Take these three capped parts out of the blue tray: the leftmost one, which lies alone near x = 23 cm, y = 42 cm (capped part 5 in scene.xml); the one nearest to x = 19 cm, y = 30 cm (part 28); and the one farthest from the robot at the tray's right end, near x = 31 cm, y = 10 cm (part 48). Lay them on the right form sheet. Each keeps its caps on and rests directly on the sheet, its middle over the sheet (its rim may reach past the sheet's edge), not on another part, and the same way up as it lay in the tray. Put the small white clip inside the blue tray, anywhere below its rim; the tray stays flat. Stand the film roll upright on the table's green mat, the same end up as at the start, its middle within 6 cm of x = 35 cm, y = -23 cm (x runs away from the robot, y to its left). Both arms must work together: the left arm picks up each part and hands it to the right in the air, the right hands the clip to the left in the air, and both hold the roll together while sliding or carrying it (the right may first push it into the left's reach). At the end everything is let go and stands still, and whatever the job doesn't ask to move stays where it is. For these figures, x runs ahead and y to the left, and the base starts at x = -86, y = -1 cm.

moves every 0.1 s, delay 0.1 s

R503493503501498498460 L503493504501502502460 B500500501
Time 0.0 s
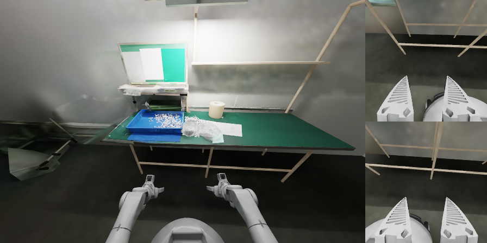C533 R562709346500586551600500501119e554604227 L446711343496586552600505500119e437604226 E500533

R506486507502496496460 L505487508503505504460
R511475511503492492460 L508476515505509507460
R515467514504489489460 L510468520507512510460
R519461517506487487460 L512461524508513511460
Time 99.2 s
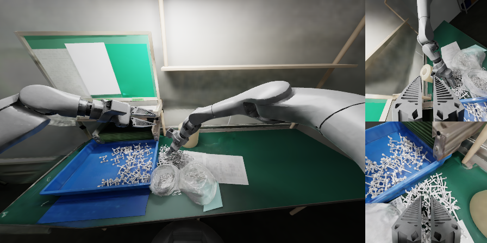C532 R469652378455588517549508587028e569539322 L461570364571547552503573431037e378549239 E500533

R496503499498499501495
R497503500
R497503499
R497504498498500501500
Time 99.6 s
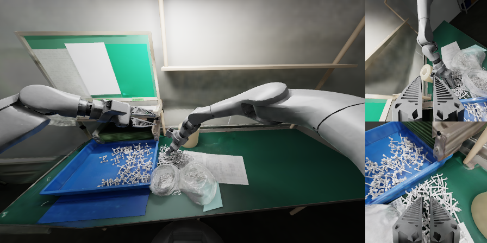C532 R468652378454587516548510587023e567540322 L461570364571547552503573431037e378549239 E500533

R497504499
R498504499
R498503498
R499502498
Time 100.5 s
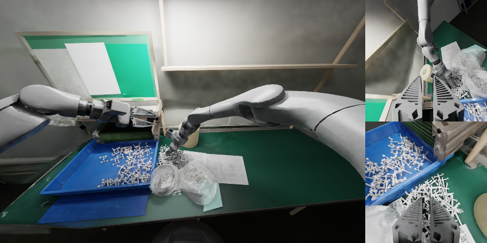C532 R467653378453587514548511587023e566541322 L461570364571547552503573431037e378549239 E500533

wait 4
R499501500
R499502500
R499503500
R499502500
R499502500
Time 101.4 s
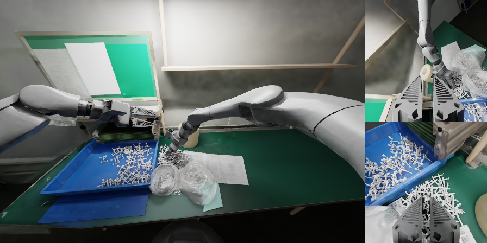C532 R467654378453587514548512587023e566542322 L461570364571547552503573431037e378549239 E500533

R499502501
R498503501
R499502501
R499502500
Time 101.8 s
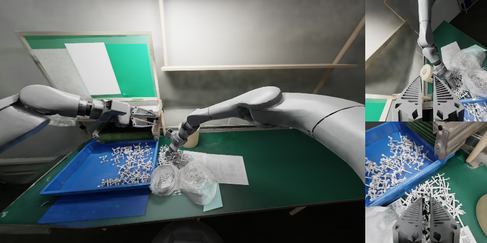C532 R466655378453587514548512587023e565542322 L461570364571547552503573431037e378549239 E500533

R499503501
R499503501
R500500500
R500500500
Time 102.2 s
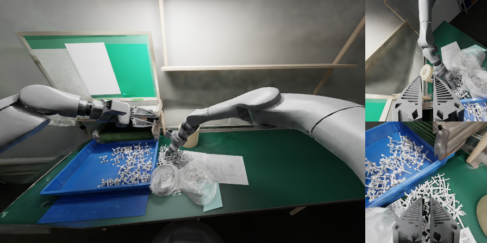C532 R466655378453587514548512587023e565543322 L461570364571547552503573431037e378549239 E500533

R500499500
R501498500
hold
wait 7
R500500501
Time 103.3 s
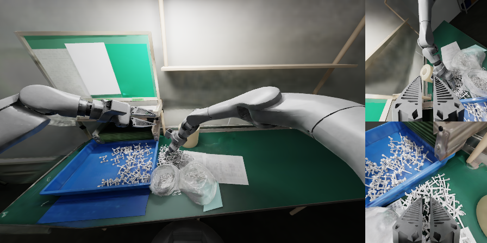C532 R466655378453587514548512587023e565542322 L461570364571547552503573431037e378549239 E500533

R501499502
R501499503
R500501502
R500502502
R500502501
R500504500
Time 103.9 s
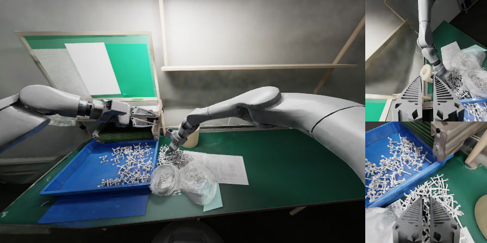C532 R466654379453587514548512587023e564542322 L461570364571547552503573431037e378549239 E500533

R500505500
R499505499
R499505499
R499505499
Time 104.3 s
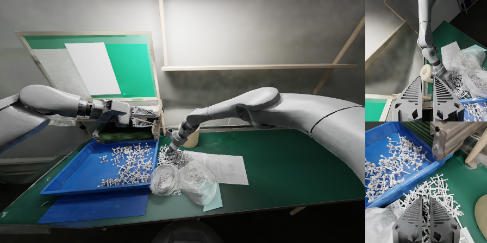C532 R466655380453587514548512587023e564543322 L461570364571547552503573431037e378549239 E500533

R499505500
R499505500
R499505499
R499505499
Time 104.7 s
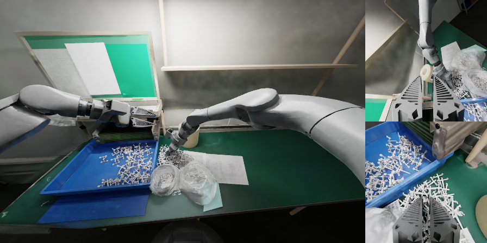C532 R466656380453587514548512587023e564544321 L461570364571547552503573431037e378549239 E500533

R499505499
R499504500
R499503500
R499502499
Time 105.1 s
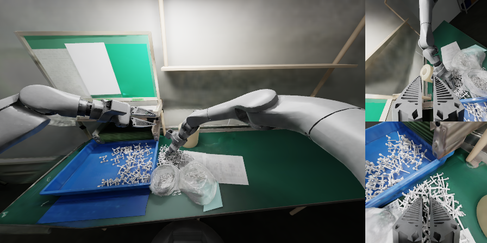C532 R466657380453587514548512587023e563544321 L461570364571547552503573431037e378549239 E500533

R499502499
R499502499
R500502499
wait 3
R499500499
R499500498
R499501497
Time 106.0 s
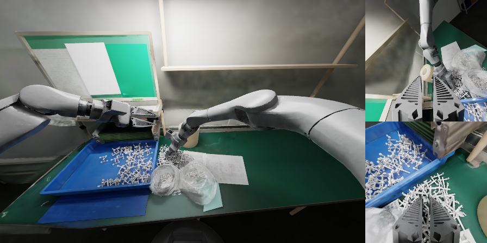C532 R466657379453587514548512587023e563544321 L461570364571547552503573431037e378549239 E500533

R499501498
R500501499
R500502499
R500502499
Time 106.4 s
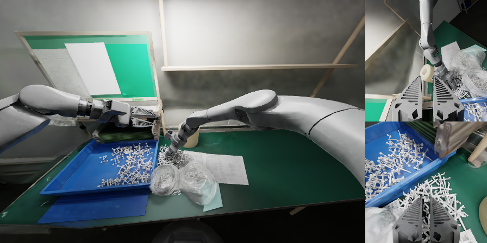C532 R466658379453587514548511587023e563544321 L461570364571547552503573431037e378549239 E500533

R500502500
R501502501
R501503501
R501503500
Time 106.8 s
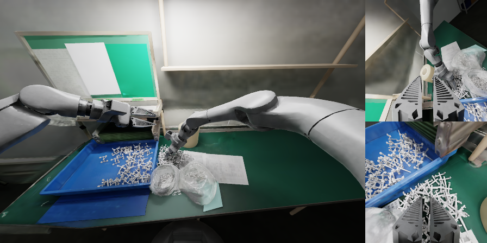C532 R466658378453587514548512587023e563545321 L461570364571547552503573431037e378549239 E500533

R500500500
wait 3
R500500500
R501500501
R501500501500500500505
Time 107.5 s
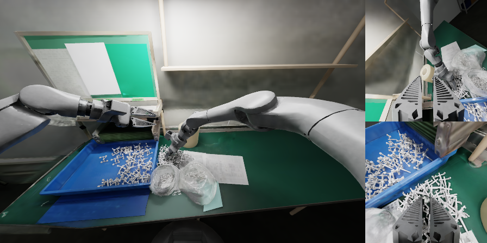C532 R465658379453587514548512587023e563545321 L461570364571547552503573431037e378549239 E500533

R501501501500500500505
R501501501500500500506
R502500502
R502500502500500500506
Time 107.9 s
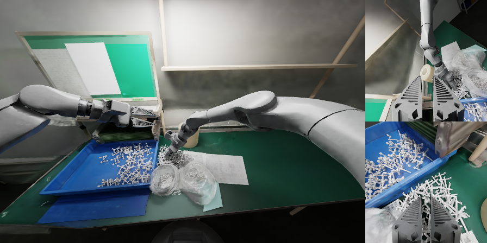C532 R465658378453587514548512587029e563545321 L461570364571547552503573431037e378549239 E500533

R502500503500500500505
R502501503
hold
hold
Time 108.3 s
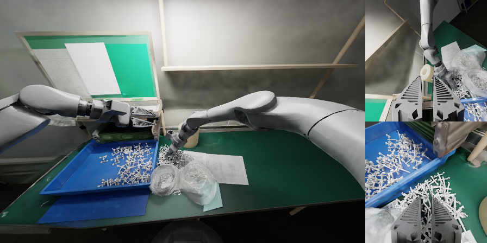C532 R466658379453587514548512587033e563545321 L461570364571547552503573431037e378549239 E500533

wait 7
R500498500
R500496500
R501496499500501500495
R502496499500501500495
R501496499
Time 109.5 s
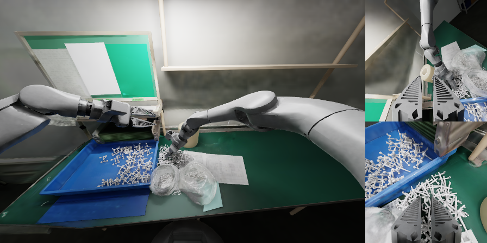C532 R466659378453587514548512587029e564545321 L461570364571547552503573431037e378549239 E500533

R500496500500501500496
R500496500
R500496499500500501493
R500497499
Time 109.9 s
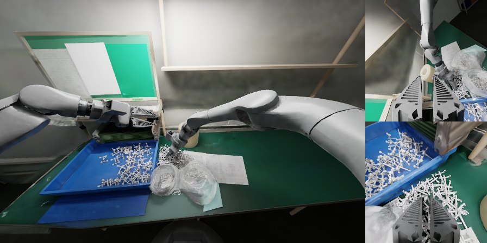C532 R467659378454588514548512587022e565545321 L461570364571547552503573431037e378549239 E500533

R500497501
R500497502
R499497502
R499497502
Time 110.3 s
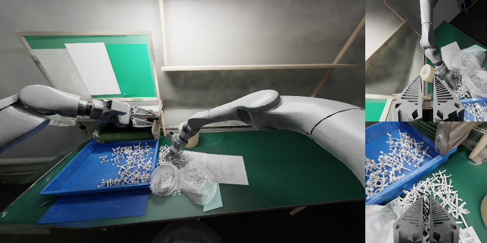C532 R467659377453587513548513587018e565544321 L461570364571547552503573431037e378549239 E500533

R499496502
R499497502
R500498502
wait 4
R500497500
R501493499
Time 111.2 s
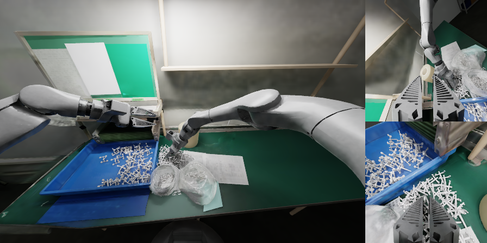C532 R467658378453587514548512587018e566544321 L461570364571547552503573431037e378549239 E500533

R501491498
R502492498
R502493496500501499507
R502493495499501499507
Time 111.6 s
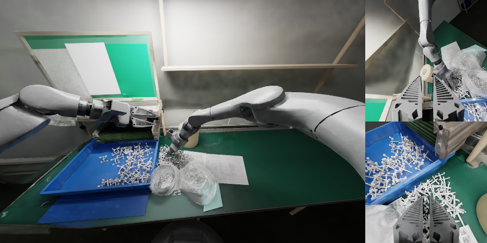C532 R467654377453587514548512587019e567542322 L461570364571547552503573431037e378549239 E500533

R502494492499500500513
R502495493500500500510
R501497495500500500506
R500498498
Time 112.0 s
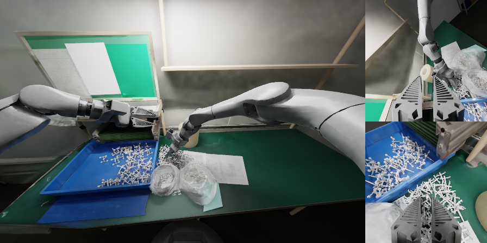C532 R468652375453587514548512587033e569539322 L461570364571547552503573431037e378549239 E500533

hold
hold
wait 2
R499502500499500500495
R499503501500500500495
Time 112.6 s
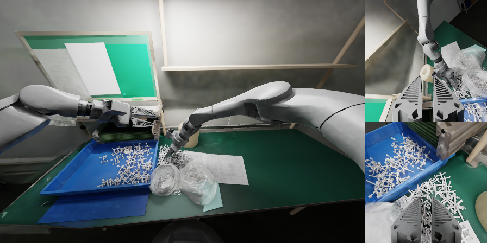C532 R468652375453587514548512587032e569539322 L461570364571547552503573431037e378549239 E500533

R499504500500500500495
R499506498499500500492
R499506498499500500495
R500506498
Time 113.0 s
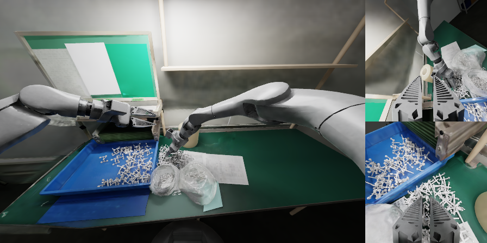C532 R467652376453587515549512587021e569539322 L461570364571547552503573431037e378549239 E500533

R500506497
R500506498500499499494
R500506498500499499495
R500507498
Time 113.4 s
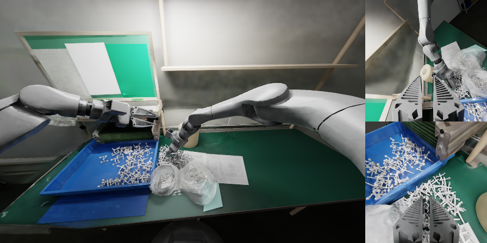C532 R467653376453587515548512587017e568540322 L461570364571547552503573431037e378549239 E500533

R501507498
R502507497
R502507497
R502507498
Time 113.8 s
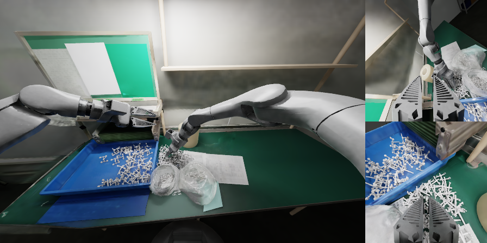C532 R467654376453587515548512587016e567541322 L461570364571547552503573431037e378549239 E500533

R502507498
R501506498
R501505497
R501504498
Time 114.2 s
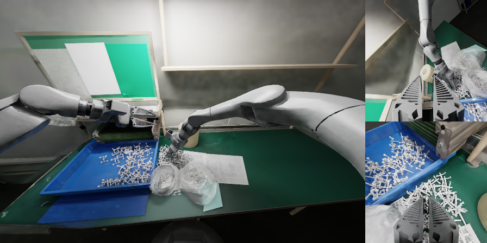C532 R467655376453587514548512587016e567541322 L461570364571547552503573431037e378549239 E500533

R502504498
R502504498
R501503498
R500502499
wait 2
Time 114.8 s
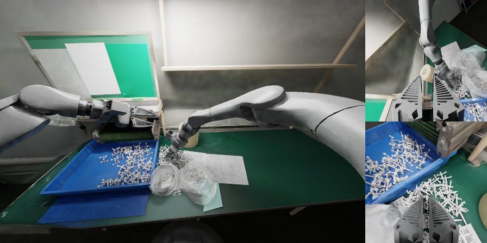C532 R467655375453587514548512587016e567542322 L461570364571547552503573431037e378549239 E500533

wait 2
R500501500
R500502500
R499503500
R499503500
R499503500
R499503500
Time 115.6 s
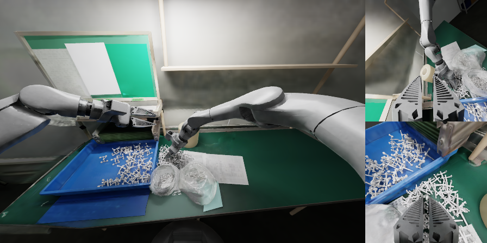C532 R467657375453587514548512587016e567542322 L461570364571547552503573431037e378549239 E500533

R499502500
hold
R500502500
R499503500
R499502500
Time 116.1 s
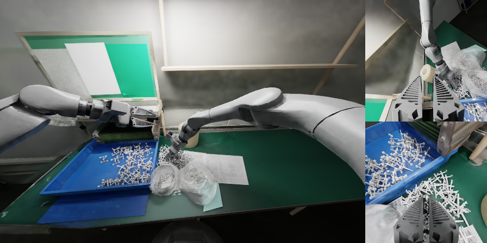C532 R467658375453587514548512587016e566543321 L461570364571547552503573431037e378549239 E500533

R499502500
R500502501
R500503500
R500503500
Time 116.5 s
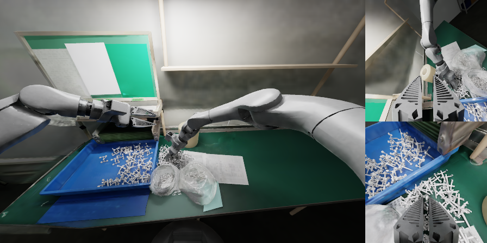C532 R467658375453587514548512587016e566544321 L461570364571547552503573431037e378549239 E500533

R500502500
R500502500
R500503500
R500500500
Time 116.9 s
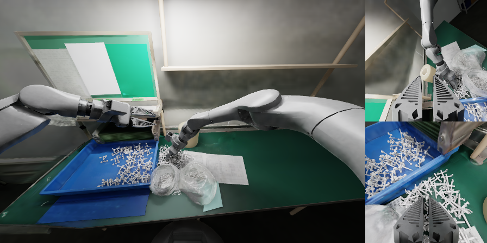C532 R466659375453587514548512587016e566544321 L461570364571547552503573431037e378549239 E500533

R500500500
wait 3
R501500501
hold
R501499502
R501500502
R501500502
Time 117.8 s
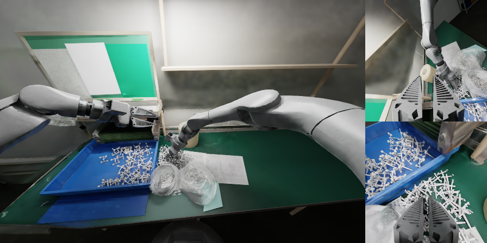C532 R466659376453587514548512587016e566544321 L461570364571547552503573431037e378549239 E500533

R501500502500500500505
R502500502500500500505
R502500501500500500505
R501500502
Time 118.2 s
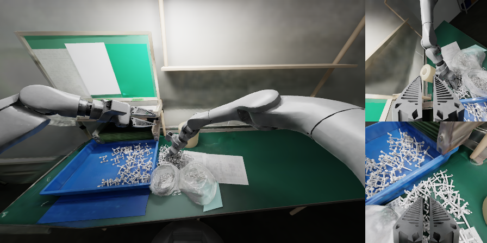C532 R466659376453587514548512587020e566544321 L461570364571547552503573431037e378549239 E500533

R501500502
hold
hold
hold
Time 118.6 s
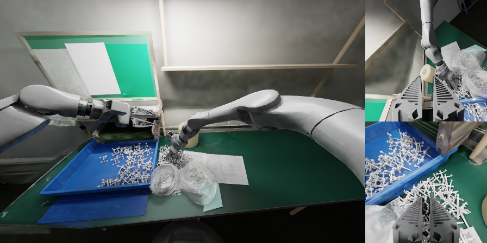C532 R467659377453587514548512587021e566544321 L461570364571547552503573431037e378549239 E500533

hold
hold
hold
R501500501
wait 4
R500500501500498500500
R499500501499496500500
R498499501499494500500
